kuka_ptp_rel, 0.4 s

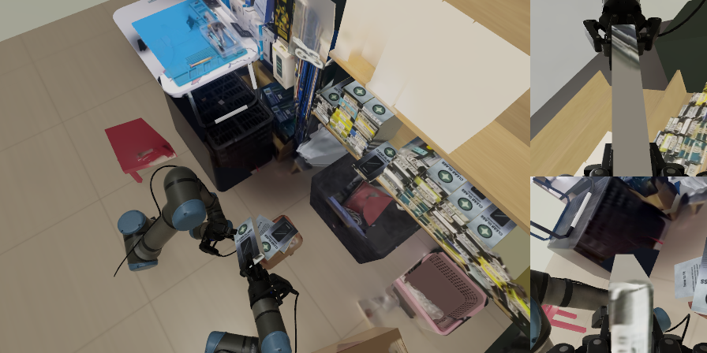R joints -44 -59 -129 -22 112 44, 327 -91 439, 31 83 -47, 40 -56 -73, 30. L joints -104 -131 -129 132 63 59, 340 35 349, 41 -60 69, 41 -55 -73, 31. Camera 249 -277 1462, 26 36 -90, 82 -57 0

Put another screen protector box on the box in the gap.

R: PTP_REL {A1 0.16, A2 0.30, A3 -0.02, A4 -0.26, A5 -0.23, A6 0.15}
R: GRIP(0.0)
L: PTP_REL {A1 -0.01, A2 0.00, A3 0.05, A4 0.00, A5 0.00, A6 -0.04}
L: GRIP(44.1)
